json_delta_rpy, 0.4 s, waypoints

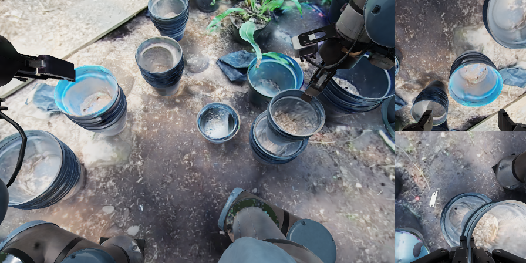R 339 -308 309, -17 15 -97, -72 65 23, 5. L 376 246 442, 44 -6 -90, 16 99 1, 87. Camera 79 -12 789, 38 -3 -92, -12 -99 -2

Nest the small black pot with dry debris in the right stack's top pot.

{"right": {"position": {"x": 0.0, "y": 3.4, "z": -50.1}, "rotation": {"roll": 0.1, "pitch": 0.0, "yaw": 0.0}, "grip": 0.00}}
